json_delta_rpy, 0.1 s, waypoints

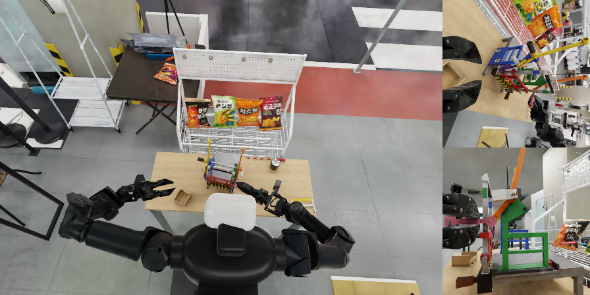R 399 -70 168, 47 88 2, 0 2 -100, 10. L 369 273 192, 38 -82 -43, -91 -42 0, 34. Camera -125 42 1408, 52 -1 -85, 2 -100 3

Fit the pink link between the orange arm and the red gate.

{"right": {"position": {"x": 1.9, "y": -0.1, "z": -2.0}, "rotation": {"roll": -2.0, "pitch": -6.7, "yaw": -0.4}, "grip": 0.00}, "left": {"position": {"x": 0.8, "y": 0.6, "z": 0.0}, "rotation": {"roll": -0.1, "pitch": 0.0, "yaw": 0.0}, "grip": 0.37}}
